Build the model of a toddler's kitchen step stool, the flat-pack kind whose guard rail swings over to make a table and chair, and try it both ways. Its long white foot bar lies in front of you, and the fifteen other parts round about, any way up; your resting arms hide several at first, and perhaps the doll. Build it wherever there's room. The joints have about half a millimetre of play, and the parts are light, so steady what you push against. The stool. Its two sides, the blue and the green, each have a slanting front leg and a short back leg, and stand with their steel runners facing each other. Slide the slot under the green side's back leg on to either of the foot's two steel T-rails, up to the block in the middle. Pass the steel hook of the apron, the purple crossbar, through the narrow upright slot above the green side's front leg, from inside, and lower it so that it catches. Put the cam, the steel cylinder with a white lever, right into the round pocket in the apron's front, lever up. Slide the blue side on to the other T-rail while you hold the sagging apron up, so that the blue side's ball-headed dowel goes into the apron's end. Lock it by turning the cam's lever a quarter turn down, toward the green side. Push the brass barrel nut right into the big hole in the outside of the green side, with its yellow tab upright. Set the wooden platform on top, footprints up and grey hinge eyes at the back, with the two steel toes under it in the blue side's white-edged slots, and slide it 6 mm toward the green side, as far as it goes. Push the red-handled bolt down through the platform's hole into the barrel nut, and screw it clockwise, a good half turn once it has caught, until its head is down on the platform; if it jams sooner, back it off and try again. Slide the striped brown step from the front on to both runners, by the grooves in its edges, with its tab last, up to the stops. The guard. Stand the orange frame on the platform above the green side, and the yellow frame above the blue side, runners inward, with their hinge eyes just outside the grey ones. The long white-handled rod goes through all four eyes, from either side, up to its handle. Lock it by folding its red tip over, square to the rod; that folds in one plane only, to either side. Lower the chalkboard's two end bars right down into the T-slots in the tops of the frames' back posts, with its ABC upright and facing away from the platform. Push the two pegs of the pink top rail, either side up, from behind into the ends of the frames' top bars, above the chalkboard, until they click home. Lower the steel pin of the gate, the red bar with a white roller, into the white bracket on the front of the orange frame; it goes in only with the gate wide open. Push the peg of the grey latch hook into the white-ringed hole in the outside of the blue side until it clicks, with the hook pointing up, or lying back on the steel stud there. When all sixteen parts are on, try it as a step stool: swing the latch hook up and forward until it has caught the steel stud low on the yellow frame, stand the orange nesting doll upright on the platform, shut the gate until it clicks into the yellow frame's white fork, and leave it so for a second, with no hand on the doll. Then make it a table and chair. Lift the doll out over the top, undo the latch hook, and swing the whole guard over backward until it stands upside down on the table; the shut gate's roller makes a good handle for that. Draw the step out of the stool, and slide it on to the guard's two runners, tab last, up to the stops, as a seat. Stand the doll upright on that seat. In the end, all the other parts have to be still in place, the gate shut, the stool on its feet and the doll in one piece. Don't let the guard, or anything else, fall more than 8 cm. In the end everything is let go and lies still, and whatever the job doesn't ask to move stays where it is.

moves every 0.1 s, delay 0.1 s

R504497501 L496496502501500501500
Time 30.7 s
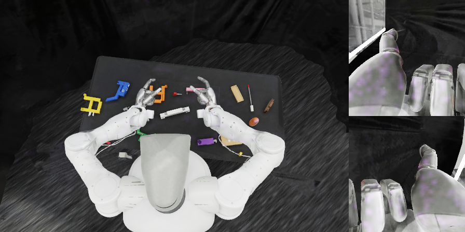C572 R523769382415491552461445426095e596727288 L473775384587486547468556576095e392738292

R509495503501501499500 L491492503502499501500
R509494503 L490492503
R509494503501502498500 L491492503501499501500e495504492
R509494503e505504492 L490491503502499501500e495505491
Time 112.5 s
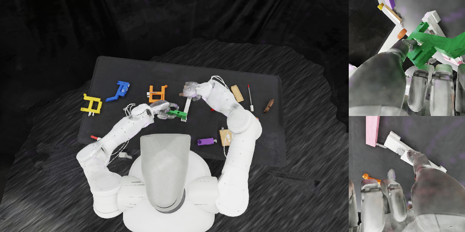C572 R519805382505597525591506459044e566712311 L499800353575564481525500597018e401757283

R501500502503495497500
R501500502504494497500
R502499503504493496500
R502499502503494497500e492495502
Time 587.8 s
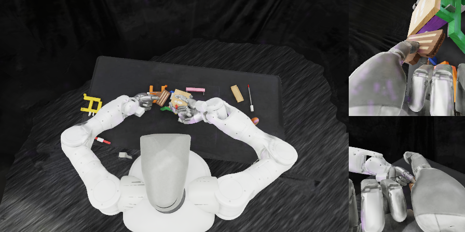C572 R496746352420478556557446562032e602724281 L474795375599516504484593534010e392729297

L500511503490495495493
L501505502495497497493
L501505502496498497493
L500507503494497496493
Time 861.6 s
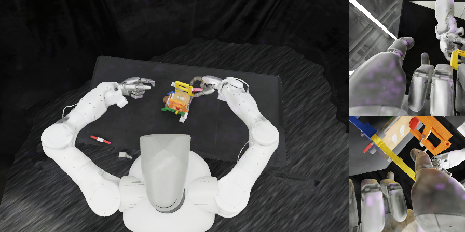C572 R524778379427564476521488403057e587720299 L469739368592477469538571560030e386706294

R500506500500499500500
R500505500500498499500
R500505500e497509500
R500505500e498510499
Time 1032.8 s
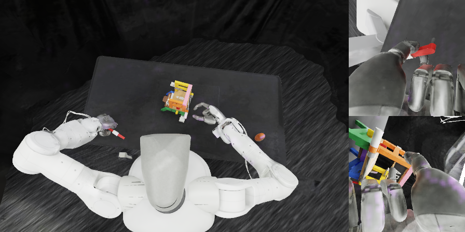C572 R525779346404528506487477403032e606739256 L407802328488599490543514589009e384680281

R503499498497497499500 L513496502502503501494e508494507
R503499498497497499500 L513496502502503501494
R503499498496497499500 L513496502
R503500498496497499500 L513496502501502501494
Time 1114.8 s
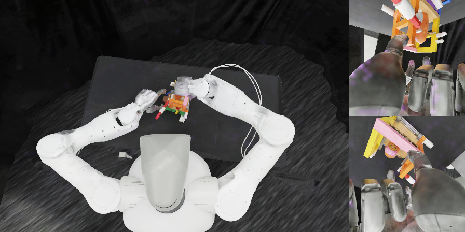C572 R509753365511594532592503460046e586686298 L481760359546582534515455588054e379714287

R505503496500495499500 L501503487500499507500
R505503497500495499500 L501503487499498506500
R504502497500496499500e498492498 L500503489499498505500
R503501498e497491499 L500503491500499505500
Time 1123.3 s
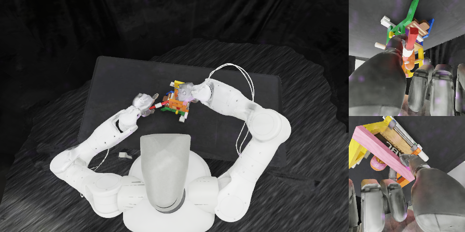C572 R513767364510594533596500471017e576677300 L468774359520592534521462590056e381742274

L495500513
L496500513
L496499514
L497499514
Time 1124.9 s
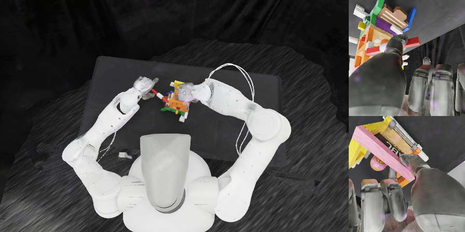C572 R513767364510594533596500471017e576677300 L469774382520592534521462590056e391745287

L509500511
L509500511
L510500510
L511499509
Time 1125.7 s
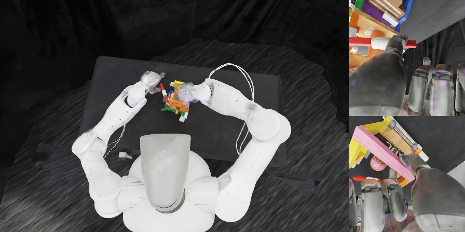C572 R513767364510594533596500471017e576677300 L477773390521592534521462590056e400746294

L512500505
L511500504
L508499504e504495507
L507499503e503494506
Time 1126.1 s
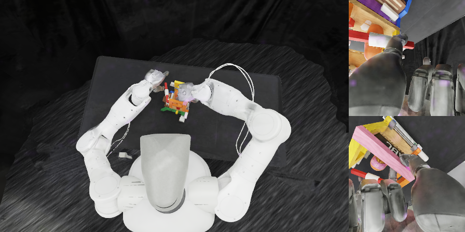C572 R513767364510594533596500471017e576677300 L483774392520592534522462590056e404746297

L507498502
L508499501
L507499501
L506499501
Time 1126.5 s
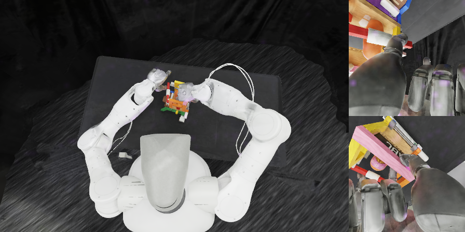C572 R513767364510594533596500471017e576677300 L485773392521592534521462590056e406745299

L505499501
L504499501
L504499501
L503499500
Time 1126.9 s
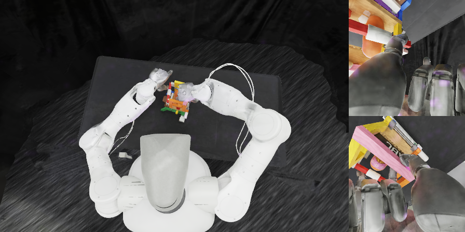C572 R513767364510594533596500471017e576677300 L488773392521592534521462590056e408745300

L503499500
L503499500
L503500500
L503499500
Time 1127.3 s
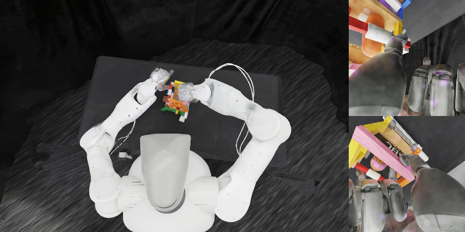C572 R513767364510594533596500471017e576677300 L489772393520592534521462590056e408745300

L504499499
L505499499
L506499499
L504500499
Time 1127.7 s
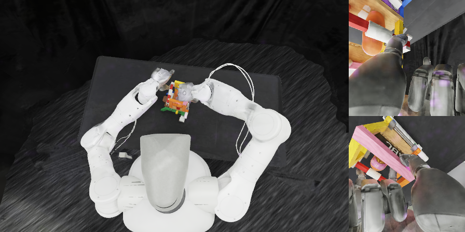C572 R513767364510594533596500471017e576677300 L490772392520592534521461590056e409745301

L503500499
L503499500
L502499500
hold
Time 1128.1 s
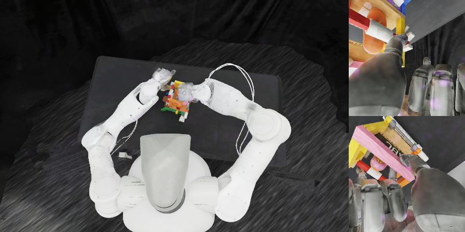C572 R513767364510594533596500471017e576677300 L491772392520592534521462590056e410745301

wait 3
L499500500
L497499500
L495498500
L493497500
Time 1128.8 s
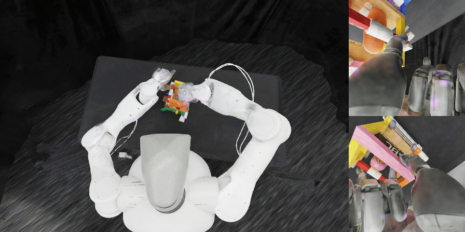C572 R513767364510594533596500471017e576677300 L491771392520592534521462590056e410745301

L493497500
L494498500
L495498500
L492495500
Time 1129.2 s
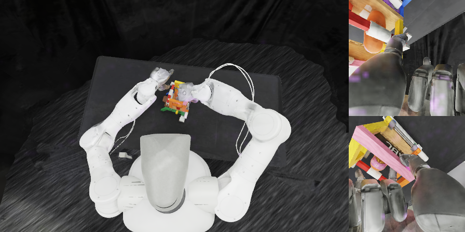C572 R513767364510594533596500471017e576677300 L489770392520592534521462590056e408744300

L489493500
L491494500
L494497499
L495497499
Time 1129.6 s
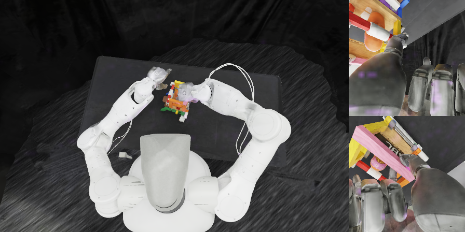C572 R513767364510594533596500471017e576677300 L485768392520592534521462590056e406743300

L496498500
hold
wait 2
R500500500500500500514
R500500500500500500510
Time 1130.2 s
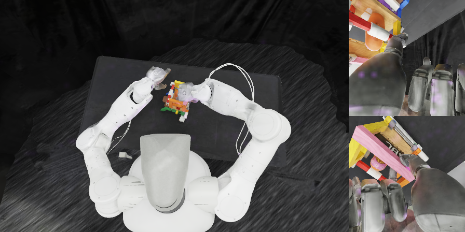C572 R513767364510594533596500471017e576677300 L484767392520592534521462590056e405743299

R500500500500500500508
hold
hold
hold
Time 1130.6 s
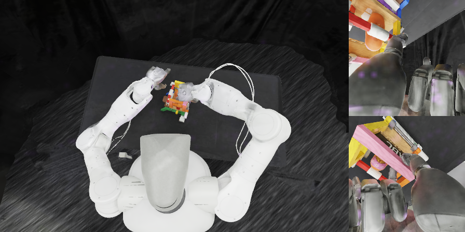C572 R513767364510594533596500471022e576677300 L484767392520592534521462590056e405743299

R501498502500500500519
R503495503500500500519
R502496502500500500510
hold
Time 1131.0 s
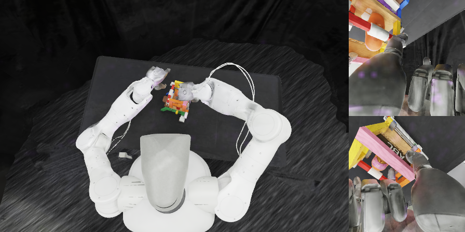C572 R513766364510594533596500471039e576677300 L484767392520592534521462590056e405743299

hold
hold
R500497499
R499494499
R499490498
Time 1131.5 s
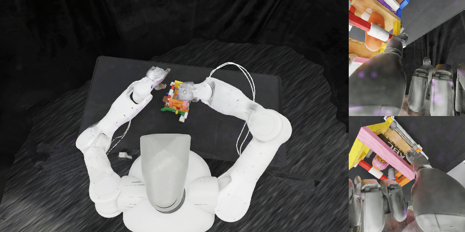C572 R513765364510594533596500471039e576676300 L484767392520592534521462590056e405743299

R500488497
R500489498
R500489498
R500487498
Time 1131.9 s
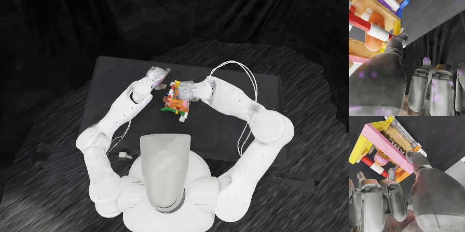C572 R513760363510594533596500471039e577674298 L484767392520592534521462590056e405743299

R500490498e497490496
R500493499e495491497
R499494499
R500497499
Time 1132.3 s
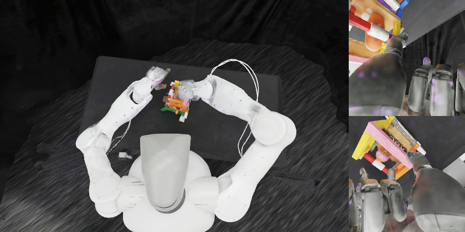C572 R513756362510594533596500471039e577671296 L484767392520592534521462590056e405743299

hold
hold
hold
hold
hold
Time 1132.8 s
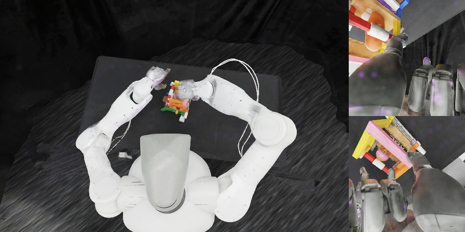C572 R513756362510594533596500471039e577670296 L484767392520592534521462590056e405743299

hold
hold
hold
hold
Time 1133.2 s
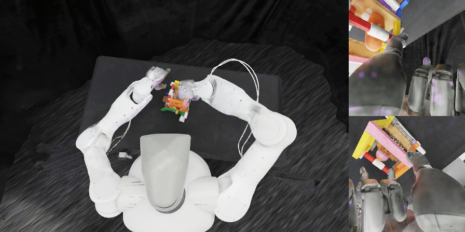C572 R513756362510594533596500471039e577670296 L484767392520592534521462590056e405743299

hold
hold
hold
hold
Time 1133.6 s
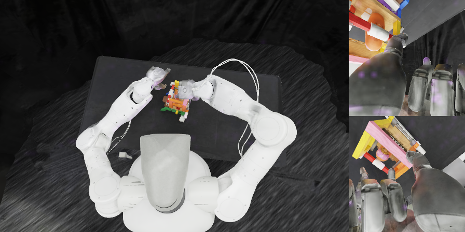C572 R513756362510594533596500471039e577670296 L484767392520592534521462590056e405743299

R499498501499503501500
R498496502499506502500
R495493505499511504500
R494493506499515506500
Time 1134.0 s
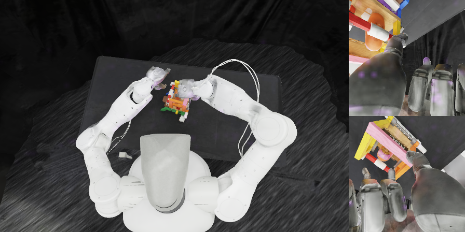C572 R512755363510595531594502465039e577670296 L484767392520592534521462590056e405743299

R494495506498517507500
R494496506498517507500
R493499506498517506500
R493501507498518506500
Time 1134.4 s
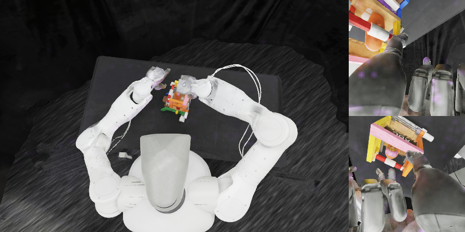C572 R510753365508596526581509443040e578671296 L484767392520592534521462590056e405743299

R493503506498518507500
R494504506498517507500
R494506506498516506500
R494507505498515505500
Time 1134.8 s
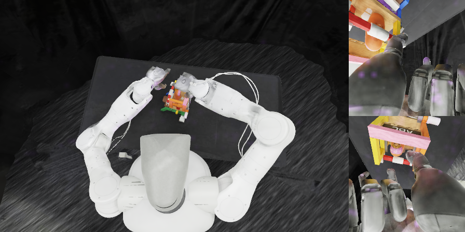C572 R507754368505597522562514423040e578673297 L484767392520592534521462590056e405743299

R496506503498511504500
R497505503499509503500
R497506503499508503500
R496506503499508503500
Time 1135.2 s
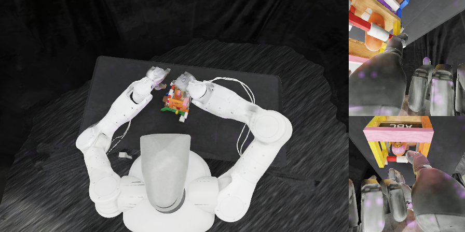C572 R506757370503598520548516414040e577676299 L484767392520592534521462590057e405743299

R497505503499508503500
R497504502499505503500
R498504502500504502500
R498504502500504502500
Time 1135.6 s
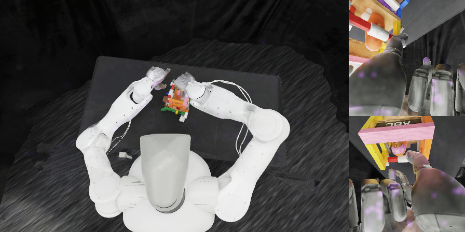C572 R505759371500598518539517409040e576677300 L484767392520592534521462590057e405743299

R498504501499504502500
R498503501499504501500
R498503501500504501500
R499503502500503501500
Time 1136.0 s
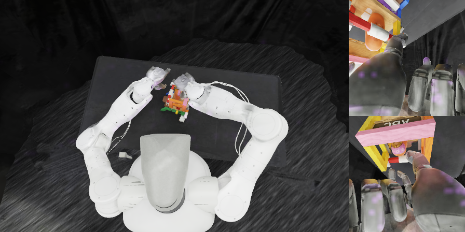C572 R504760371500598518533517407040e576679301 L484767392520592534521462590057e405743299

R498503501500503501500
R498503501500503502500
R498504501499503502500
R499502501e494496501
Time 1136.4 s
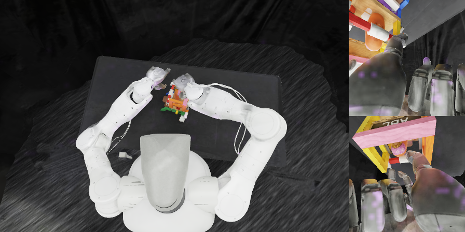C572 R504762372498599517528517406040e575679302 L484767392520592534521462590057e405743299

R499502501500502501500e493495501
R499502501500503501500
R499503501500503501500
R499504501500502501500
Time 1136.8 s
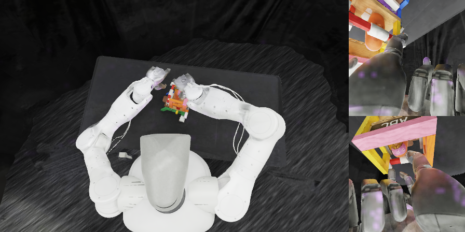C572 R504762372498599517525517405040e574679303 L484767392520592534521462590057e405743299

R499502501
hold
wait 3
R500504500499500499500
R499507501
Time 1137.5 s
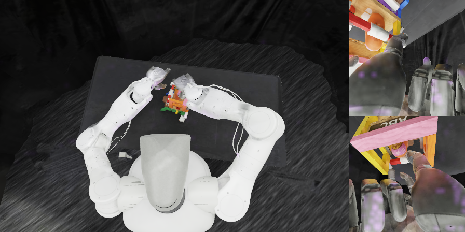C572 R503763373498599517524517404040e573680303 L484767392520592534521462590057e405743299

R499511501
R499514501
R500515501
R500509501e492499503
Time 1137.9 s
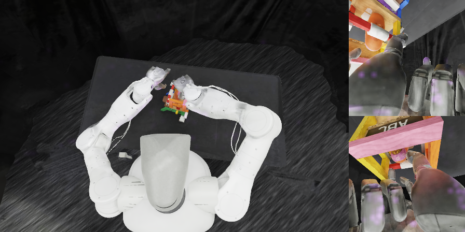C572 R503768373498599516524516404040e571681305 L484767392520592534521462590057e405743299

R500508501e491497502
R499509501
R500510500
R499506500
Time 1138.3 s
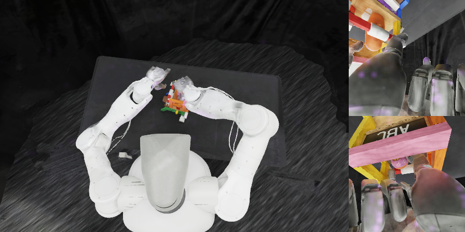C572 R503772373498599516524516404040e569682306 L484767392520592534521462590057e405743299

R498504501
R499502501500500499494
R499501500500500499494
R499500500500500500462
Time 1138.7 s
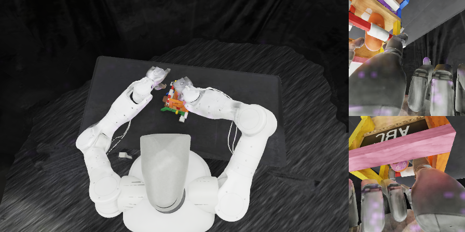C572 R502774374499599516524516404038e568683307 L484767392520592534521462590057e405743299

R500500500500500500465e496496500
R500500500500500500477e496496500
R500500500500499500477
R500500500500499500477
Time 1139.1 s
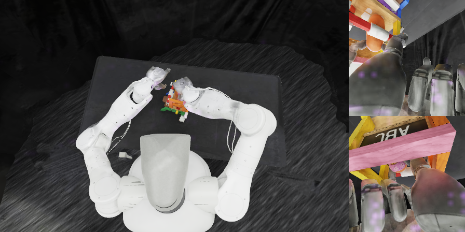C572 R502774374499599516524516404026e567682307 L484767392520592534521462590057e405743299

R500496500
R500492500
R500488500
R500486500
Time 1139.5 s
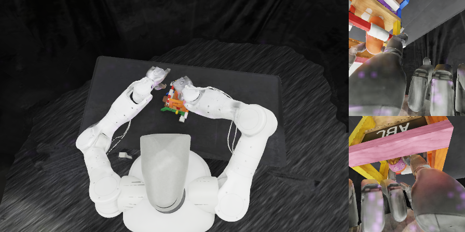C572 R502771374499599516525516404026e567681306 L484767392520592534521462590057e405743299

R500485500
R500491500
R500493500e495490497
R500492500e494489497
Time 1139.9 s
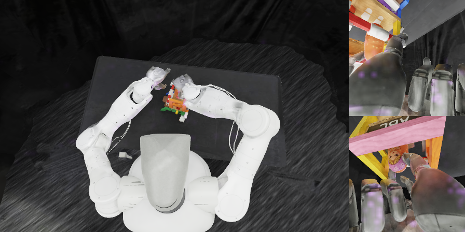C572 R502767374499599516525516404026e568678305 L484767392520592534521462590057e405743299

R499495500
hold
hold
hold
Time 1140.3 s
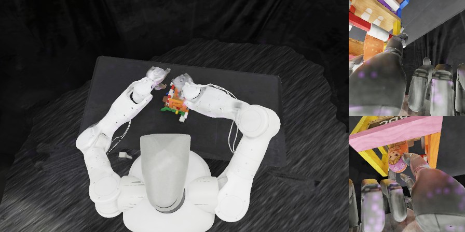C572 R502765374499599516525516404026e567676304 L484767392520592534521462590057e405743299

hold
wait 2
R500494500
R500489500
R500486500
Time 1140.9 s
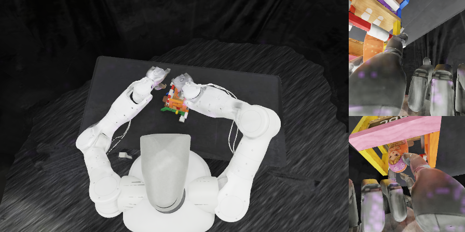C572 R502764374499599516525516404026e567675303 L484767392520592534521462590057e405743299

R500486500
R501486501
R501486500
R500488500e497490495
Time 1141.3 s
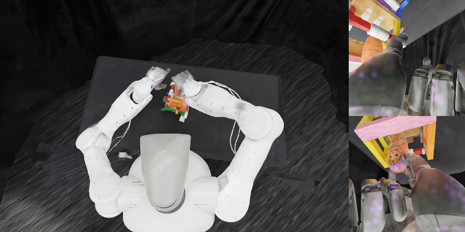C572 R502758374499599516525516404026e568672301 L484767392520592534521462590057e405743299

R500488500e497490495
R501486500
R501486500
R501486501
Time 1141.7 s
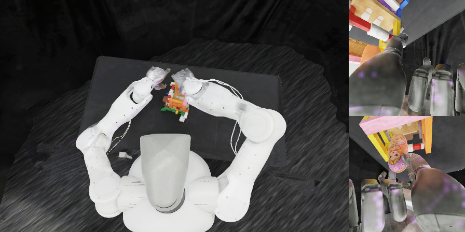C572 R503752374499599516525516404026e568668299 L484767392520592534521462590057e405743299

R501486500
R501491500
R505493501500501500490
R509491502500502500490
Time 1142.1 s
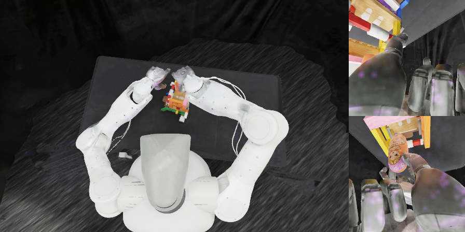C572 R503747374499599516525516404026e569666297 L484767392520592534521462590057e405743299

R510490502
R510490501500502500490
R510490502
R510490502
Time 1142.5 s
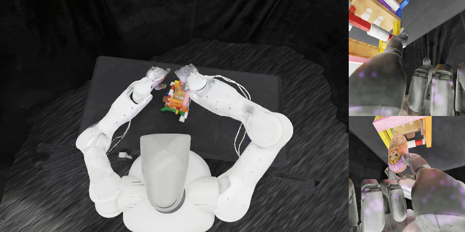C572 R508743374499599516522516404026e572665295 L484767392520592534521462590057e405743299

R512494502501502500490
R514497503
R514498503500502500490
R514498503500502500490
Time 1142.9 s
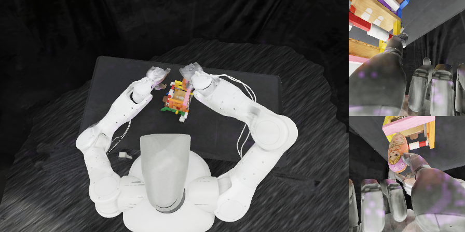C572 R512741375499599517520517403026e574664293 L484767392520592534521462590057e405743299

R514498502500502500490
R514499502501502500490
R514499503501502500490
R513498503
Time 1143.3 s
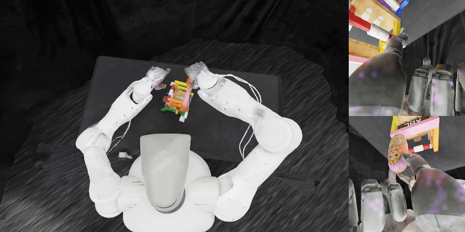C572 R518740376500598517517517403026e577664291 L484767392520592534521462590057e405743299

R513500502500502500490
R514502502
R514503503500502500490
R514503503501503500490
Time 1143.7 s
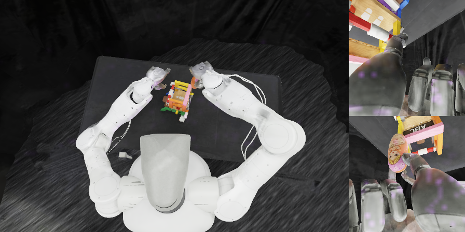C572 R524741377500598517515517403026e580665289 L484767392520592534521462590057e405743299

R514503503
R514503503500502500490
R514503503
R514503502500502501490
